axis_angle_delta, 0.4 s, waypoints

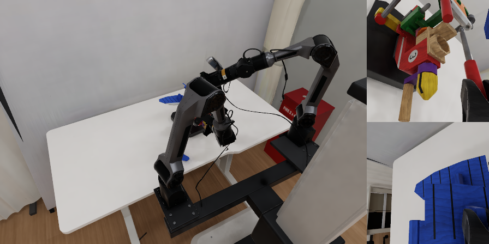R 313 26 283, 54 61 -58, 0 -69 -73, 8. L 227 1 176, 88 -30 -36, 6 -70 72, 11. Camera -392 449 840, 66 -33 -68, -45 -89 0

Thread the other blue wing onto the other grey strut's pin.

right position: -0.1 -5.9 -5.5; rotation: -0.99 -0.11 0.05 27.4; gripper: 0.0
left position: 0.0 0.0 0.0; rotation: -0.09 0.60 0.80 0.1; gripper: 0.0
